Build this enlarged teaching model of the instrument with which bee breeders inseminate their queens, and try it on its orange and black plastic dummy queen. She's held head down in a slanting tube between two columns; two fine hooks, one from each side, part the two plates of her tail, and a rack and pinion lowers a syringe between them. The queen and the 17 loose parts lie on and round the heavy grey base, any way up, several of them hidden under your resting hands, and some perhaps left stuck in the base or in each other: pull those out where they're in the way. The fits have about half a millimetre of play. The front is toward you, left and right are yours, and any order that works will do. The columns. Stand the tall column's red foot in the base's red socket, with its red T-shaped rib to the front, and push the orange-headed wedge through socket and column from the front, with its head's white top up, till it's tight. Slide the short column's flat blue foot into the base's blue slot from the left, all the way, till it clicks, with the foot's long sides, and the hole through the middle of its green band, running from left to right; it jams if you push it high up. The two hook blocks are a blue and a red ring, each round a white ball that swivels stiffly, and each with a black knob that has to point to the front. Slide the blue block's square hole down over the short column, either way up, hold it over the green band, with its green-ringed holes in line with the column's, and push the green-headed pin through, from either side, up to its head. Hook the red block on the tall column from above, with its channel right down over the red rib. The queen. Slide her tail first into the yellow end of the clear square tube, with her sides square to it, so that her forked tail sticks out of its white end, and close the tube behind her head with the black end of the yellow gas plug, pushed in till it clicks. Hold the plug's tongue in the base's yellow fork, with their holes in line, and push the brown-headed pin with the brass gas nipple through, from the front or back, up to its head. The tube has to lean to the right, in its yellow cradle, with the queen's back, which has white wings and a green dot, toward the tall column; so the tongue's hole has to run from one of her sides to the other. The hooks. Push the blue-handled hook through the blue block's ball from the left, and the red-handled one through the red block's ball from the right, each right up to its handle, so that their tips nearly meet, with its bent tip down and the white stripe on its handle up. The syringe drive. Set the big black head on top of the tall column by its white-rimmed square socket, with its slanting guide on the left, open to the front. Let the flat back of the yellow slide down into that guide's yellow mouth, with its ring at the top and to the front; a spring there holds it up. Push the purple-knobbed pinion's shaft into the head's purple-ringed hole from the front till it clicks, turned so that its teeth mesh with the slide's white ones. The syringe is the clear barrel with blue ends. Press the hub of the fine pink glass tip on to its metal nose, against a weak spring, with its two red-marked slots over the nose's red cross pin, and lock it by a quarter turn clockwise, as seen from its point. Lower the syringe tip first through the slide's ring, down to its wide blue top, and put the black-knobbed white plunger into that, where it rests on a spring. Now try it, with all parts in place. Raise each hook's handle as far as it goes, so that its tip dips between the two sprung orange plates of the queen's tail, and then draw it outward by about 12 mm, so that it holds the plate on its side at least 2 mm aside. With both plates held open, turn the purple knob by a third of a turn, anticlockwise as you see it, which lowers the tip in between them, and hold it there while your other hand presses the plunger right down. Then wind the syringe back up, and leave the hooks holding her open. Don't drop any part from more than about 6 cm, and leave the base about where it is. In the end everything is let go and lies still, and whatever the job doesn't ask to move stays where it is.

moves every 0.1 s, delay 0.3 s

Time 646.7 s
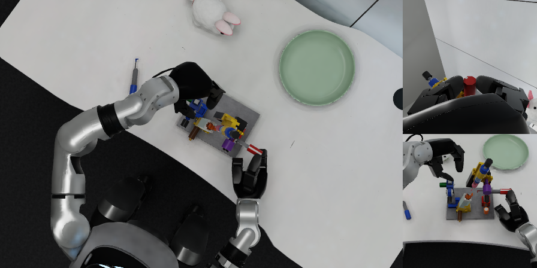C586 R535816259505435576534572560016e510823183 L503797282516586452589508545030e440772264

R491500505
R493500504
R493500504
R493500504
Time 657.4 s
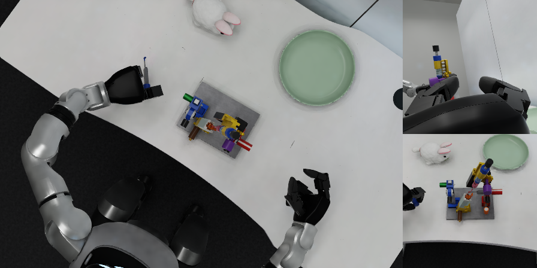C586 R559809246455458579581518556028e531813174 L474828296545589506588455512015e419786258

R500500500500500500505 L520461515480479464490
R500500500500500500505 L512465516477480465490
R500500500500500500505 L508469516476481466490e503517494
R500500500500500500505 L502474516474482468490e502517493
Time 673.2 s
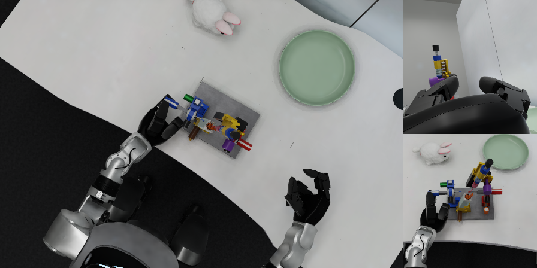C586 R559809246455459579581518556029e531813174 L484818289548430553529569566015e437822221

R500500500500500500505
R500500500500500500505
R500500500500500500505
R500500500500500500505
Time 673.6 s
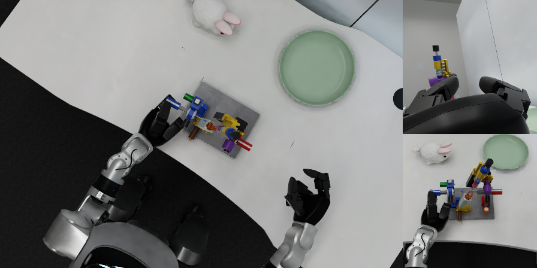C586 R559809246455459579581518556029e531813174 L485818289548432555527572564015e437822221

R500500500500500500505 L503501498498500500490
R500500500500500500505e500500500 L503501498e500500500
R500500500500500500505 L506500497497500501490
R500500500500500500505 L508500496499501500490
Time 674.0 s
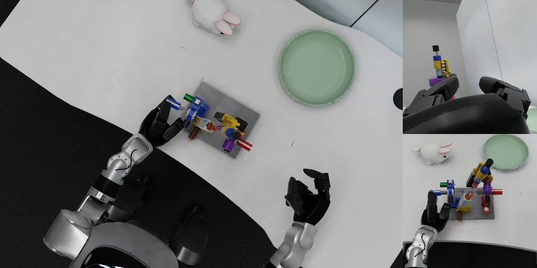C586 R559809246455459579581518556029e531813174 L485818289548433556527572564015e437822221

R500500500500500500505e500500500 L506500497e500500501
R500500500500500500505 L506500497502501499490
R500500500500500500505 L507500496503501499490
R500500500500500500505 L507500497503501498490
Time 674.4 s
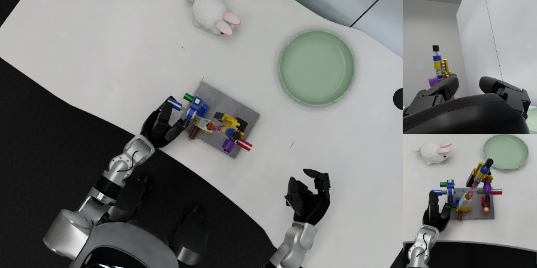C586 R559809246455459579581518556029e531813174 L486818288548434557526573563015e437822221

R500500500500500500505e500500500 L506500497503501499490e501500502
R500500500500500500505 L508500497501501500490
R500500500500500500505e500500500 L506500497e500500502
R500500500500500500505 L506500497498500501490
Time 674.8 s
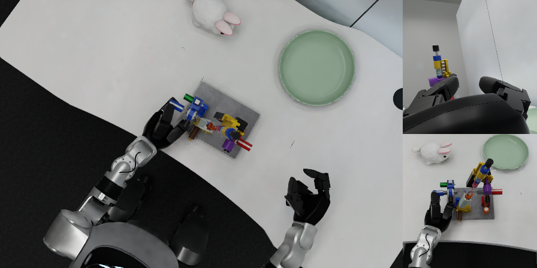C586 R559809246455459579581518556029e531813174 L487818287547431556527571565015e437822221

R500500500500500500505 L506500498
R500500500500500500505 L505500498
R500500500500500500505 L504500499
R500500500500500500505 L503500499
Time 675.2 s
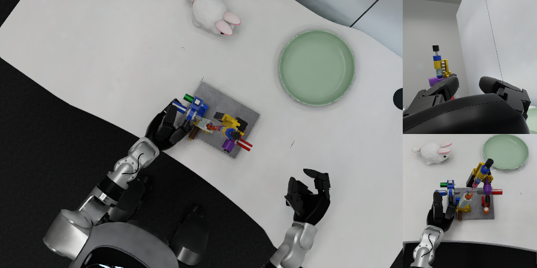C586 R559809246455459579581518556029e531813174 L489818286547432556527572564015e437822221

R500500500500500500505 L503500499
R500500500500500500505 L502500499
R500500500500500500505 L502500499
R500500500500500500505 L502500499
R500500500500500500505 L502500500
R500500500500500500505
R500500500500500500505
R500500500500500500505
R500500500500500500505
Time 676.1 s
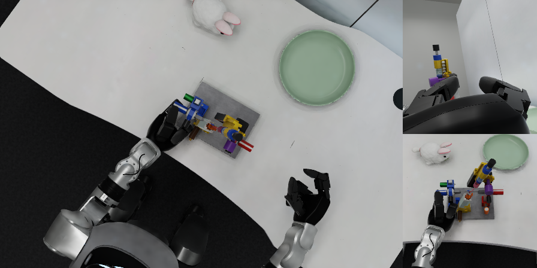C586 R559809246455459579581518556029e531813174 L489818286547432557527572564015e438822221

R500500500500500500505 L500500501500502500524
R500500500500500500505 L498500502500504501524
R500500500500500500505 L498500502500503500518
R500500500500500500505 L492499505500498499512
R500500500500500500505 L491499506500496499509
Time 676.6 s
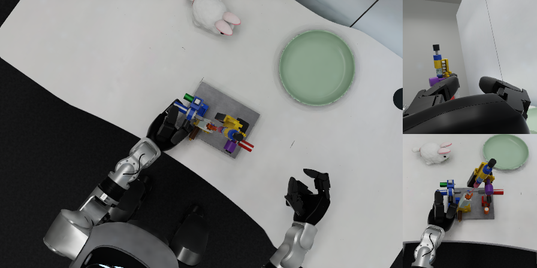C586 R559809246455459579581518556029e531813174 L491818285551433554530573562021e437822221

R500500500500500500505 L492499505500496499507
R500500500500500500505 L492499505500496499506
R500500500500500500505 L492499506500496499505
R500500500500500500505 L493499505501497499505
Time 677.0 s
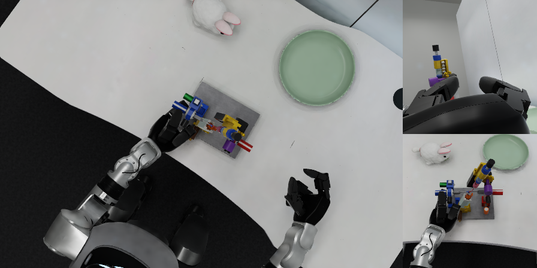C586 R559809246455459579581518556029e531813174 L492818285552433553531573561028e437822222

R500500500500500500505 L495499503501498500505
R500500500500500500505 L497500501500499500505
R500500500500500500505 L498501500500499500505
R500500500500500500505 L499501500500500500505
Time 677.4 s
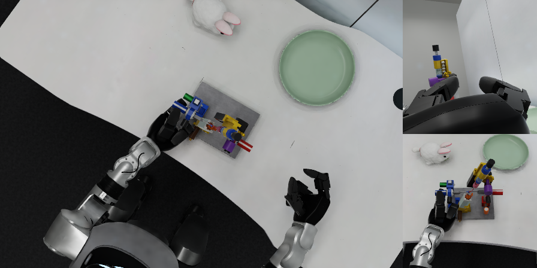C586 R559809246455459579581518556029e531813174 L490818286550432554530572563029e437822222

hold
hold
hold
hold
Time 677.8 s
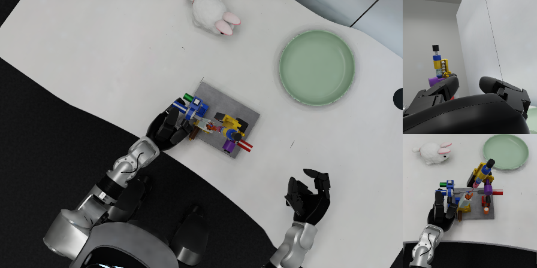C586 R559809246455459579581518556029e531812174 L490818286550432554529572563029e436822222

R484500508492495489495 L496506495
R469500516484491479495 L491513491
R462503518479491470500 L489514488502500504500
R465506516478494468500 L489511488505500507500
R475504510481499466500 L490505490513501516500
R483501507483503464500 L489500492518502523500
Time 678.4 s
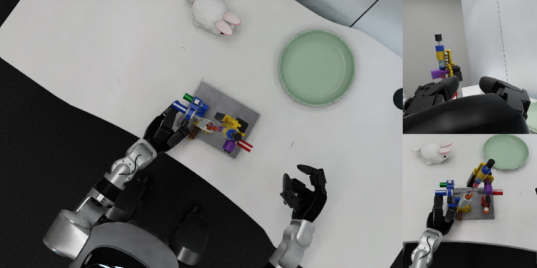C586 R552809250443480580580510560029e533810173 L486822284550433555528573562029e434822220

R493497503488508463500 L489497492522502528500
R500493501491511463500 L488497492523501530500
R506500501496514463500 L488497492525500531500
R510507502500515462500 L487496492526500532500
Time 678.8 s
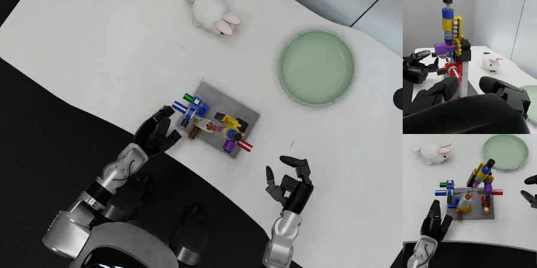C586 R545809252444523580580488559029e536806173 L482824281567439543513566574029e428821218

R504512503503511460500 L490491494529499531500
R495512504504507459500 L494485495531498530500
R480509505506501459500 L502475498535496526500
R469507505507497460500 L507468499537495522500
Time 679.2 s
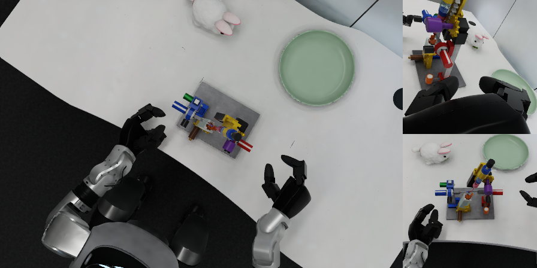C586 R547811253473544586575454547029e537805173 L478823278587459526494543590029e420819219

R459503505509492463500 L510460498540493518500
R453501505509489467500 L511456496542493516500
R468500503506492479500 L510458493542492515500
R485499501503496489500 L509461492542492516500
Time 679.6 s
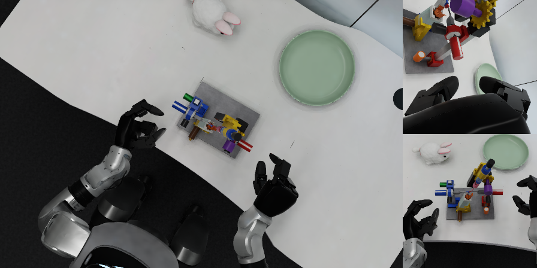C586 R538815255493546588545422544029e536807174 L480814277596476516483500599029e418818222

R497499500501500496500 L507480497538491521500
L505498504534491527500
R500498500 L501516511529490532500
R500498500 L498524516526489534500e496494511
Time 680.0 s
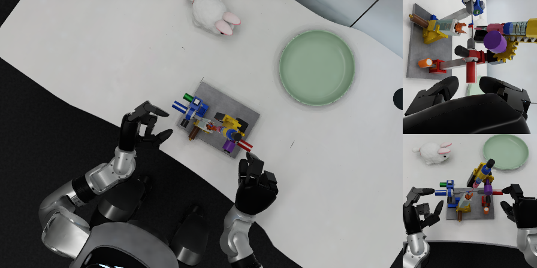C586 R530815255493543590527414544029e535808176 L484801275598488514482452586030e418817227

R500498500 L495524518525489533500e497494510
L494522519524490532500
L492520519524492531500
L490518519523492529500
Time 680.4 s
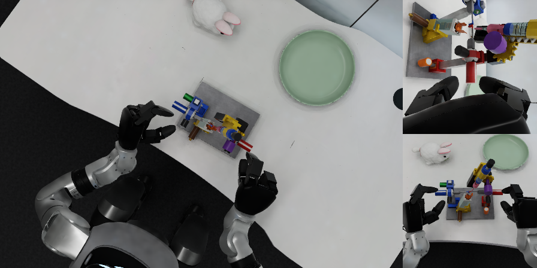C586 R530815255494543590527414543029e535808176 L485808278595519525499424565030e417814232

L492510513516494519500
L495503508509496508500
L497497505505498502500
L497496505504499501500
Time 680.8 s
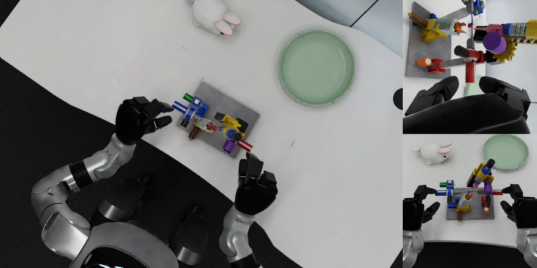C586 R530815255495543590526413543029e535809176 L483815283583542538522414547030e415812235

L498495505504499500500
L498495505503499500500
L497496505503498500500
L498497503
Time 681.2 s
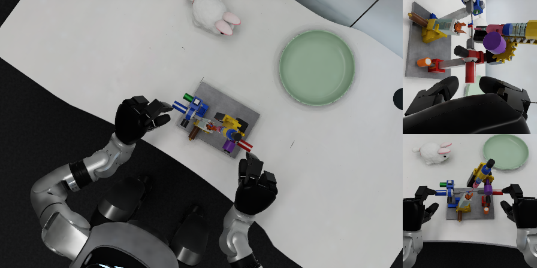C586 R530815255495543590526413543029e535809176 L483816283582543539524414545030e415812236

L499498502
hold
hold
hold
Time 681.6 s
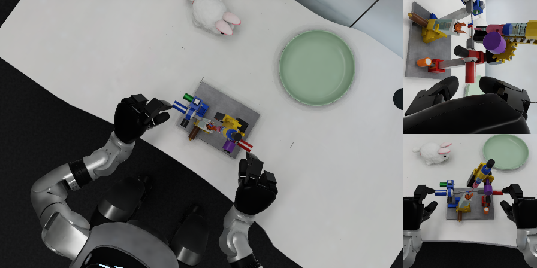C586 R530815255495543590526413543029e535809176 L482815284581542541523413543030e415812236

hold
R500501502501500501500 L502501501500500500494
R500503504 L503502501500501500494
R500505508 L506504502
R500505510 L510505502
R499505511 L511506503
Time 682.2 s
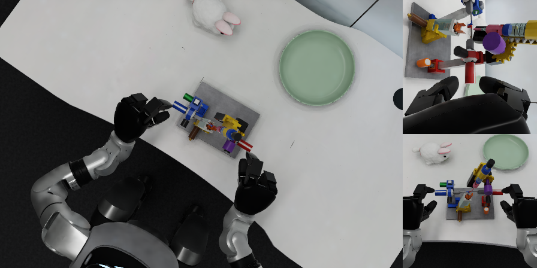C586 R530815256495542591527413542029e534809176 L482815285581542542523413543029e416812237

R499506509 L509506502
R499505508 L507506501
R499504507 L507505501
R498504508 L508505501
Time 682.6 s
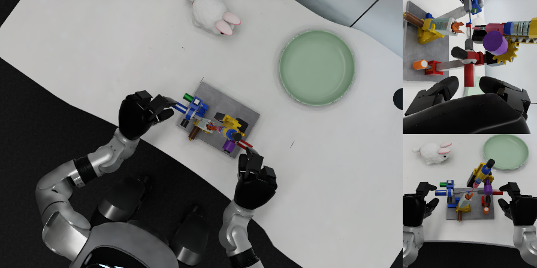C586 R530816259495542591528413541029e533810179 L485816286581542541523413543028e419813238

R498504508 L508505501
R499503505 L506504500
R499501503 L504502499
R499500501 L503501498
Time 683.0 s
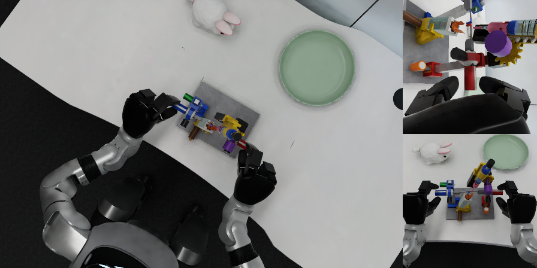C586 R530818262495542591528413541029e533811181 L487817287581542541523413543028e421813239

L503500498
L502500498
L502500497
L502500498
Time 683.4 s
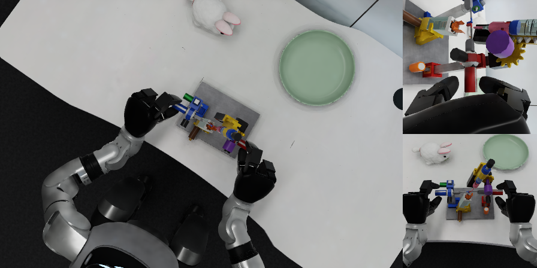C586 R530818262495542591528413542029e533811182 L488818288581542541523413543028e422813239

hold
R500500501500499500473 L501500499500500500473
R500500500500499500473 L500500499500500500473
R500501500500500500483 L500500500500500500484
R500501500500500501487 L500500500500500500487
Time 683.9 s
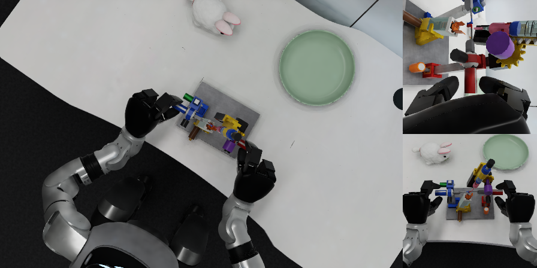C586 R529818262494542591527413542019e533811182 L488818287581542541523413543019e422813239

R500501500500500501487 L500500500500500500487
R500500500500500501487 L500500500500500500487
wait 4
R499498501497499494490 L501498500503501505490
R498496502493499488490 L502496499506502509490
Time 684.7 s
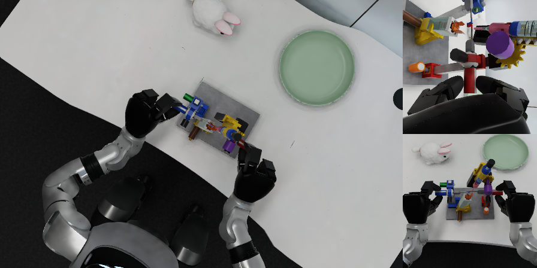C586 R529818262494542591527413542016e533810182 L488818287581542541523413543016e422813239

R498495502490499482490 L503495499508502513490
R497495501489500480490 L503495498509503515490
R497496500489500480490 L504495498509503515490
R497497500489500481490 L503496498509503515490
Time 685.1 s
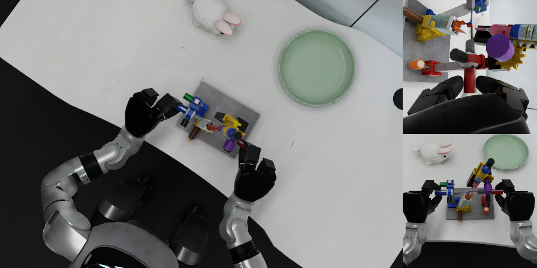C586 R530817263498548588518414547016e535809184 L488817287578547542531413538016e421812241

R498498500490500483490 L503497498507501513490
R499499499491500484490 L502498498506501511490
R500501499494500488490 L502498499504500507490
R500502499495500492490 L502498499503501504490
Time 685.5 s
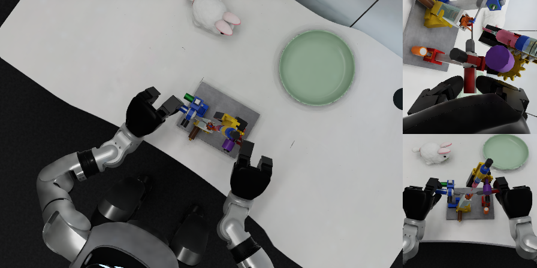C586 R529815263509557581499418558016e538805186 L489815287570555546547417528016e419809243

R500502499497501496490
R501502499498501498490
R501502499
R500502499
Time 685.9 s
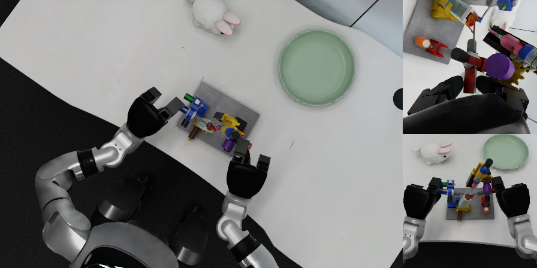C586 R529814263515561578491422562016e539802188 L489815287566558548552419526016e419809244

R500502499
hold
hold
hold
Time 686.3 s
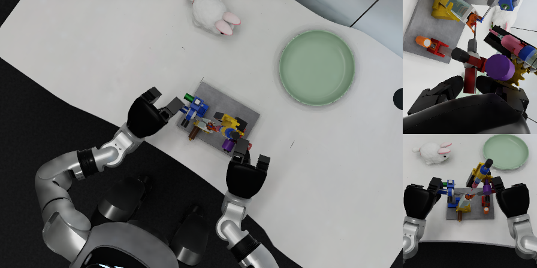C586 R529814263516561578490422562016e539802189 L489815287566558548553419525016e419808244

hold
R502501499500500502490 L499500500498501496490
R503500498501500504490 L498500501496501492490
R505499498502500506490 L497499502495501491490
R505498498503500507490 L495499503495500492490
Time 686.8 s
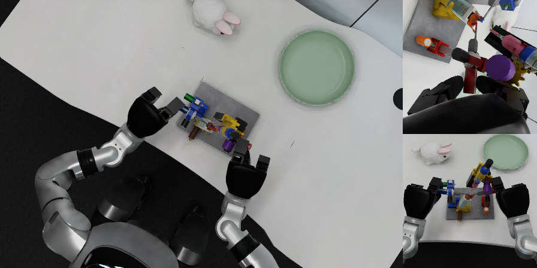C586 R529815263516561578490423562016e539802188 L489815287566558548553419525016e419808244

R505497498503500505490 L494498504497499494490
R507495498503500503490 L493497505498499495490
R508494497 L492496506499498497490
R509493497 L492495506501498499490
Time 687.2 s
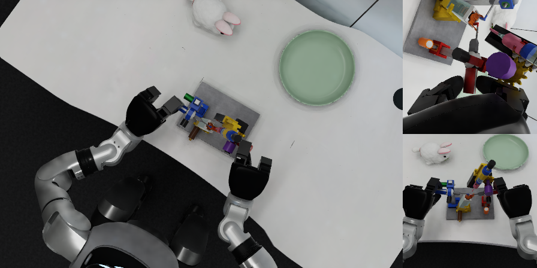C586 R529815262511561579495421562016e539803186 L489815287571555543548417528016e419809244

R508493498500502496490 L492495507502497500490
R507494499498503492490 L492495507503496501490
R506494499499503493490 L493496507502496501490
R506495499501502495490 L493496507502496500490
